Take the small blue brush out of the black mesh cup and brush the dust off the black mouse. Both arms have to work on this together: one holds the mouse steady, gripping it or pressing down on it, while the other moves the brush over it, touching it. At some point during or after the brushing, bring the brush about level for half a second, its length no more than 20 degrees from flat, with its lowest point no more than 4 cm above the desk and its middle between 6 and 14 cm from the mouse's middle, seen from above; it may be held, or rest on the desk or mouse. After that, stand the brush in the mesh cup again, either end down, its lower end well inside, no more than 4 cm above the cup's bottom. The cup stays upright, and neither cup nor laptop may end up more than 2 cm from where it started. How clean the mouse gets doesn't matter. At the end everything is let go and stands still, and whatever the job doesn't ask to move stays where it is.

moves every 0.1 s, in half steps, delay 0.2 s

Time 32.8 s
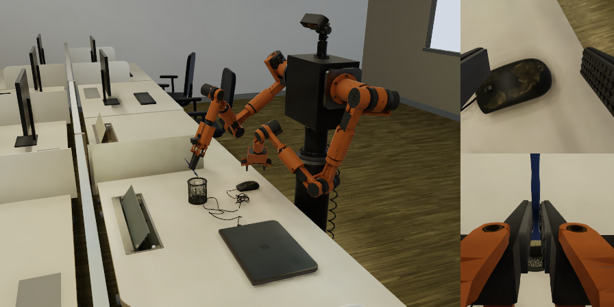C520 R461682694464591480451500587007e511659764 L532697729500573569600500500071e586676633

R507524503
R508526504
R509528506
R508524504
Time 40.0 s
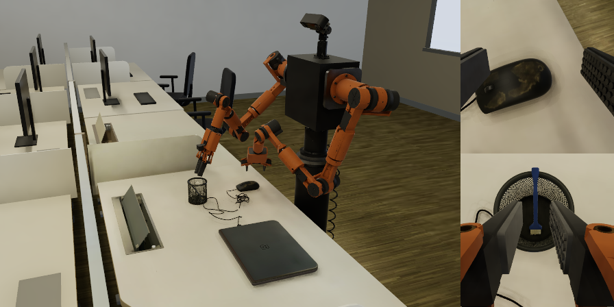C520 R468689698465592481451500587023e516665768 L532697729500573569600500500071e586676633

hold
hold
hold
hold
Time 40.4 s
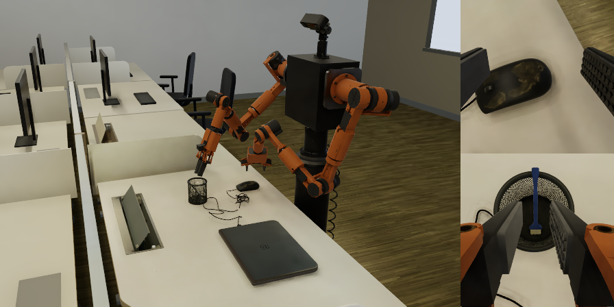C520 R468689698465592481451500587023e516665768 L532697729500573569600500500071e586676633

done
